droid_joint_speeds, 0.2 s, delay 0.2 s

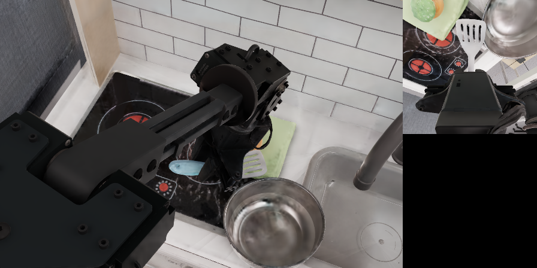R joints -11 10 20 15 74 34, 274 -13 94, -19 28 -94, -78 -63 -3, 17. Camera 6 -123 602, 50 22 -84, 40 -92 0

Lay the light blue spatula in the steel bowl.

[-0.34, 0.20, 0.19, 0.00, -0.31, -0.23, 1.00]
